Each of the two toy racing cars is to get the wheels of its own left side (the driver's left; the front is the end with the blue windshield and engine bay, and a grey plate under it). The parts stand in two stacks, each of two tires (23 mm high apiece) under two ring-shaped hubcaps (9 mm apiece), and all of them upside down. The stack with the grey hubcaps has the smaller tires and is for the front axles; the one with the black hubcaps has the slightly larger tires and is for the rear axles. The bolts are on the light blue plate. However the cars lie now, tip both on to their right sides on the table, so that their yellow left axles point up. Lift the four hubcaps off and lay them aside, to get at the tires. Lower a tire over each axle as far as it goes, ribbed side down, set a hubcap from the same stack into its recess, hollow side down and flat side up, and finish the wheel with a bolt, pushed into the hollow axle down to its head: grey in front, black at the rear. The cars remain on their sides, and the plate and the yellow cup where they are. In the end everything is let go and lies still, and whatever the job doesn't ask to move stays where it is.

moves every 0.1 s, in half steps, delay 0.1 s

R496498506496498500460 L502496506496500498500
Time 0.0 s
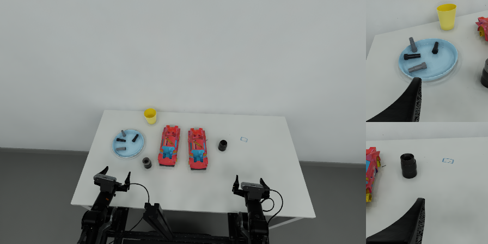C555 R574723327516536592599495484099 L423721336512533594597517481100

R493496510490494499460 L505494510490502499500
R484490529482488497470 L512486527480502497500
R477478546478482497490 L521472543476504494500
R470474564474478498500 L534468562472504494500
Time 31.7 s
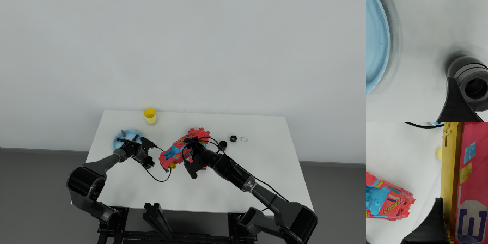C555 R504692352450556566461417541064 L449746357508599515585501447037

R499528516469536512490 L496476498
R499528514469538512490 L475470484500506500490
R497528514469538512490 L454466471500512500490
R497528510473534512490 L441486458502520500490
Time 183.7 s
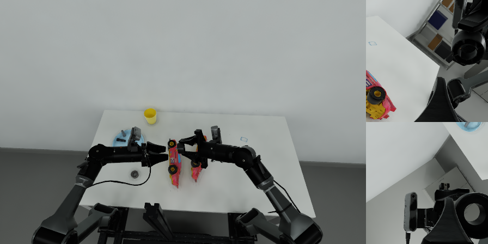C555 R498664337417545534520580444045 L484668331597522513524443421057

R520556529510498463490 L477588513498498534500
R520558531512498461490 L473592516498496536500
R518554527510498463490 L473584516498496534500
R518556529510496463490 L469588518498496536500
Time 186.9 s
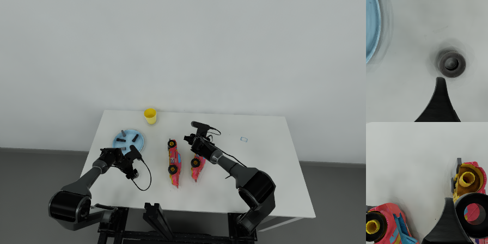C555 R520719376509582557596508473045 L434740342512599508563499422057

R517508517 L490512503
R517506519 L492510502
R515502517 L494508502
R511500513 L494508502
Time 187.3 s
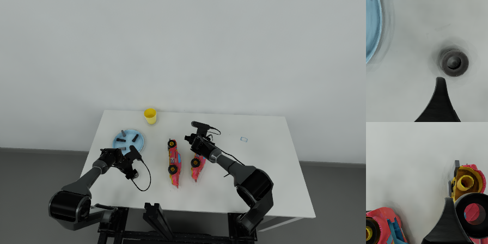C555 R521722377512582556596505472045 L433741342511599508562500422057

R509498509 L494506502
R508498507 L496504502
R510496507
R510496507
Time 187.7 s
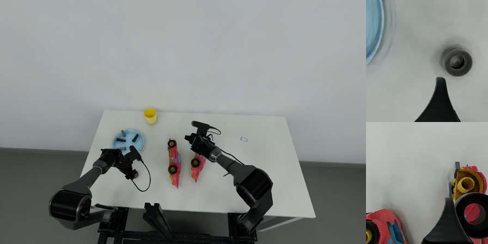C555 R521722378512582556596505472045 L432742342509599509562501422057

R508496505
R504498504
hold
hold
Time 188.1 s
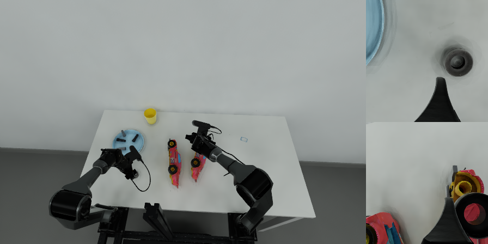C555 R522721379513581557596505472045 L432742343509599509562501422057

hold
R502502506 L502514500
R505506512 L504526502
R507510524500502498490 L506546504
R510514529 L508554507
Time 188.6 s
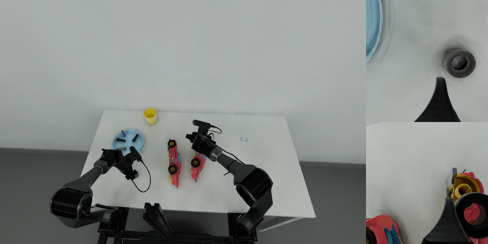C555 R523722380513581557596505471045 L432745343509599508562501422057

R508512528498500496490 L510550507
R507514522 L512542507
R505514518498500496490 L512534505
R503512512 L510524503
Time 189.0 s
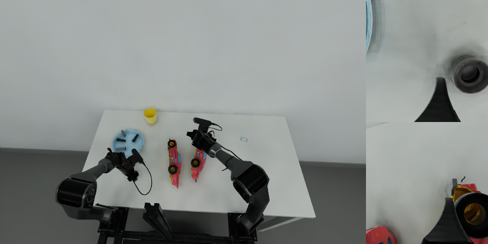C555 R524723384515581557596503471045 L432752343508599508562502422057

R500512506 L510512501
R500512502 L508504500
R500514500 L508500500
R500516498 L508500498
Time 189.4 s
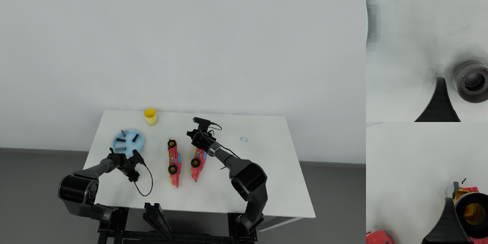C555 R525725386515581556596502471045 L432755344508599509562502422057

R502516496 L508500500
R502516496 L506500500
R502512494 L506500500
R502510494
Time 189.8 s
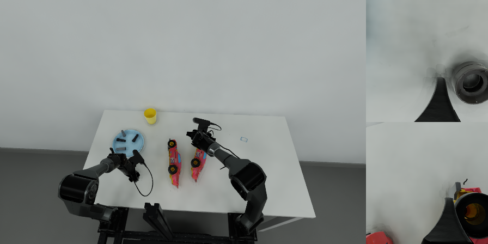C555 R524726386515581557596502471045 L433755344509599509562501422057

R502510494
R502508494
R502506496
R500504498
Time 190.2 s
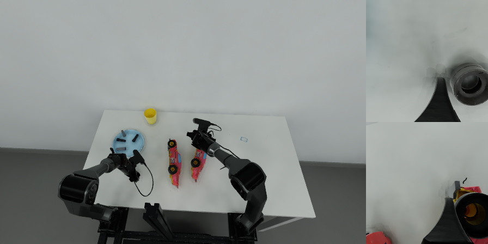C555 R525727386515581556596502471045 L433755344509599509562501422057

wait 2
R500502502
R500504504
R500504506
R502502506
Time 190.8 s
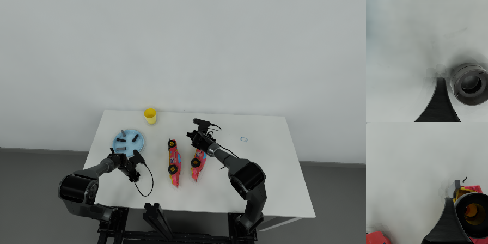C555 R525728386515581556596502471045 L433755344509599509562501422057

R502502506
R502504506
R502504506
R504504504
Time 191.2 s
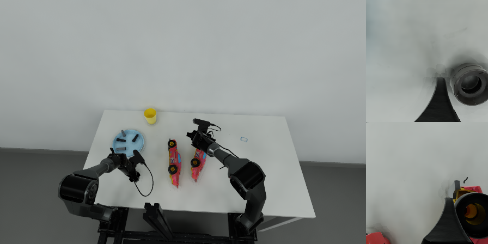C555 R524729386515581556596502471045 L433755344509599509562501422057

R504502504
R504500502
R504500502
R504500502
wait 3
R502504502492500502490 L500500500500500500469
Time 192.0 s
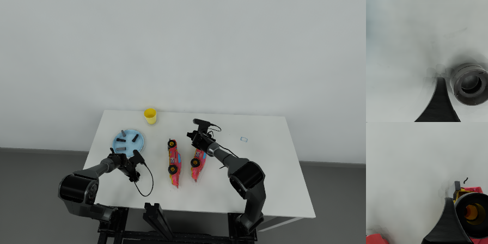C555 R525729387515581556596502471045 L433755344509599509562501422057

R500508502482500505490 L498500500500500500469
R498512502478500507490 L500500500500500500482
R498514500476500507490 L500500500500500500489
R500512496484500503490 L500500500500500500489
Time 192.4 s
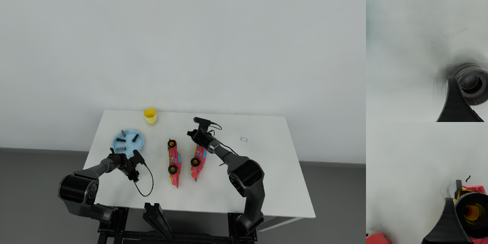C555 R525731388513585550596503471045 L433755344509599509562501422037

R498506494490500501490 L500500500500500500490
R498502494494500500514 L500488500
R496498494496500502511 L500476500
R496498494496500502507 L514452497501500492490
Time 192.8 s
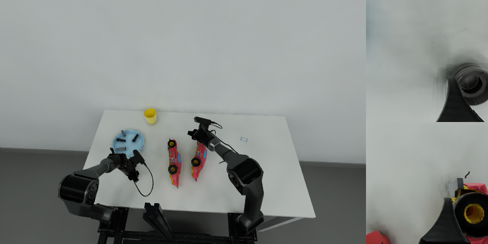C555 R525732388512588546596502471051 L433755344509599509562501422037

R498498496 L528428498503500484490
R498498496 L528434498503500486490
R498490494 L538432496505500480490
R498480494 L548430493504500476490
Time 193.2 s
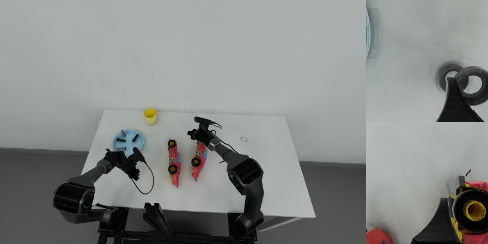C555 R525732387511588545596502471055 L436748343515598510562499422037

R498472492 L558422490506502470490
R489446479501500510500 L569408488508504461490
R480424463501500518500 L579396485507506455490
R469412448500500532500 L583386483509506451490
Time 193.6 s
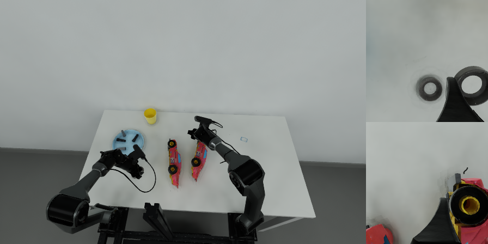C555 R525728385510589544595504470055 L446736342531594513562490422037

R462410438499502542500 L583382481509506451490
R458414430497500550500 L581380479509506451490
R459422426493500551500 L579378479509506451490
R463424426493500551500 L575378479509506449490
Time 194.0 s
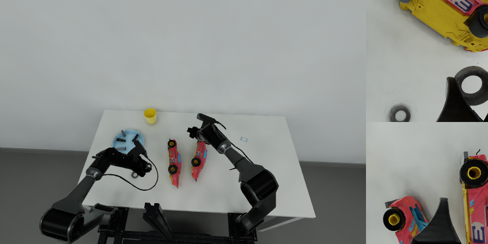C555 R519713376490590543591525468055 L459720340555582516556478420037

R467424428493502551500 L573376477509506449490
R469424428493502553500 L571374476509508449490
R468424430493502553500 L569372474511508449490
R468422430493500553500 L564372472511510449490
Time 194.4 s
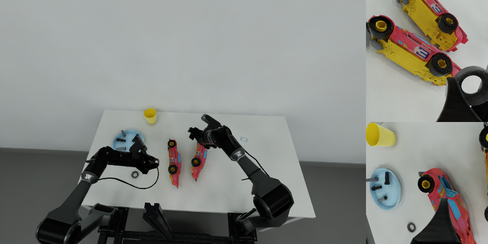C555 R513700365466585540580549465055 L470702338574564518548467419037

R468422430493500551500 L560370470511510449490
R470422430495500550500 L556368470511510451490
R472422432495502552500 L554366469511510451490
R474420433495502552500 L548366469511510449490
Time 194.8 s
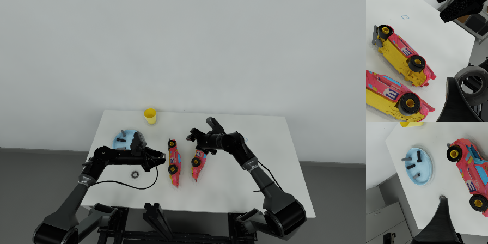C555 R508687354443573538563568462055 L480684335589542518536459416037

R474418435495502552500 L544364471511510449490
R476416439495502552500 L540364471511508449490
R478416441495502554500 L536362474513506449490
R483416445495502554500 L525386478511504459490
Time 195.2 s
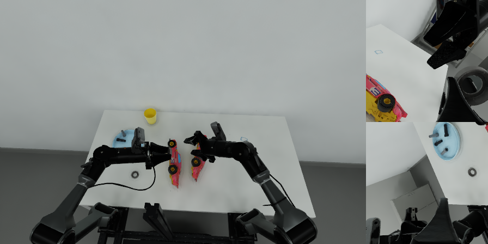C555 R504676344427559535544580459055 L487668332597520514522455414037

R485418447497502552500 L515408481510504467490
R490440465498504538500 L507440486507502480490
R494444468498504534500 L501462488505502488490
R494446470498502532500 L499474490506502494490
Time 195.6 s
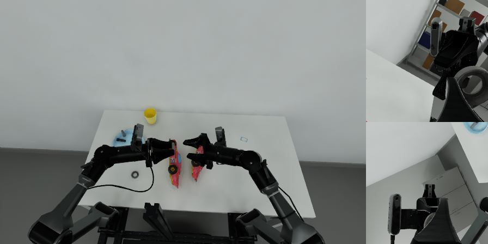C555 R502663335414538534521588457055 L491655330599502513512454412037

R494448468496502534500 L497478490506502496490
R495462478498502526500 L498480492506500496490
R491468485497502522500 L498482492506500498490
R489472487499502518500 L498484492
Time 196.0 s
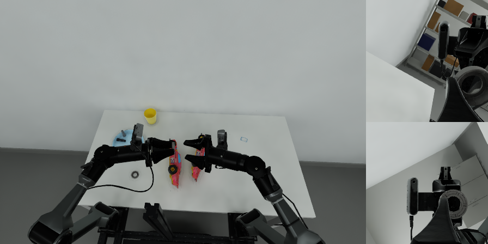C555 R501656330409524534506589455055 L491654330599500513512454412037

R489472487499502518500 L500488492
R491476489499502516500 L500494494
R494480492497502514500
R490486499499502510500
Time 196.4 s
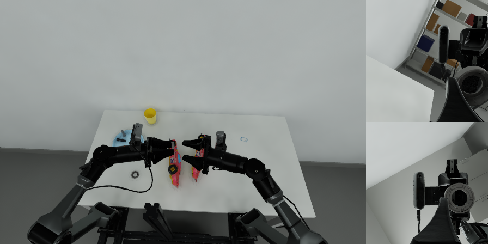C555 R499652328407517534499589455055 L491652329599499513511456411037

R486492503499502508500
R484496505498502506500
R484500507
R490502507
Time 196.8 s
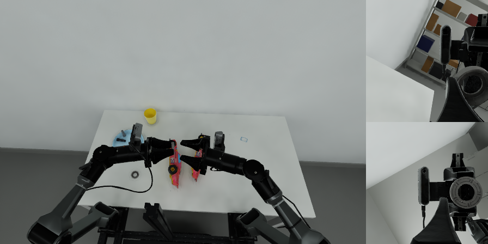C555 R497650327407513533496589455055 L491652329599499513511456411037

R494502506
R497502508
R497502508
R498502506
